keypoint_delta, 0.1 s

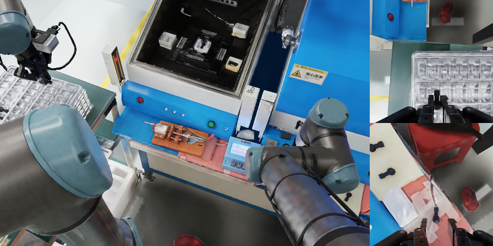R 312 888 403, 0 100 0, -86 0 -51, 34. L -385 692 596, 0 100 1, -34 1 -94, 13. Camera 937, 0 84 54, 100 0 0

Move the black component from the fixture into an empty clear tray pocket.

R500500500500501500500501500 L499505501504499512496499488
